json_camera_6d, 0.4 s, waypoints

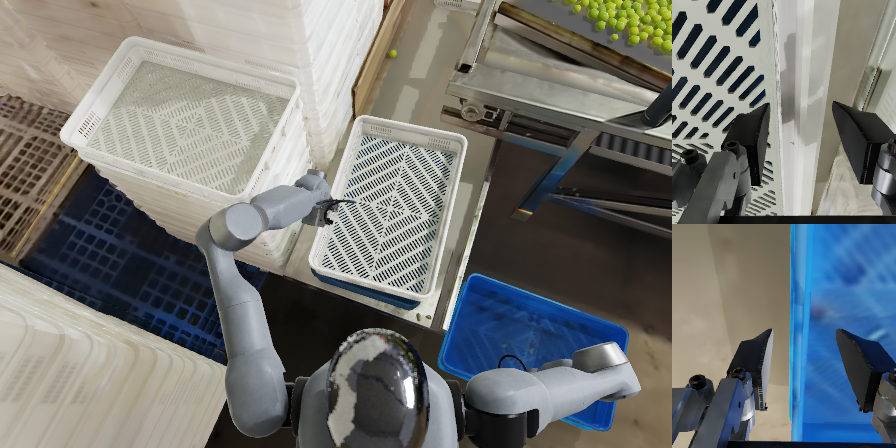R 643 594 1543, 22 41 88, 39 -87 31, 43. L -24 -54 1520, 14 13 98, -95 -24 17, 43. Camera 1534, -8 -38 -92
{"right": {"position": [0.643, 0.594, 1.543], "rotation": [-0.894, -0.277, 0.352, 0.391, -0.867, 0.309], "gripper": 0.043}, "left": {"position": [-0.024, -0.054, 1.520], "rotation": [-0.261, 0.961, -0.090, -0.955, -0.244, 0.170], "gripper": 0.043}}

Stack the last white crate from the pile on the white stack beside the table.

{"right": {"position": [0.643, 0.594, 1.543], "rotation": [-0.894, -0.278, 0.353, 0.391, -0.867, 0.309], "gripper": 0.044}, "left": {"position": [-0.025, -0.050, 1.535], "rotation": [-0.258, 0.962, -0.089, -0.953, -0.239, 0.186], "gripper": 0.044}}
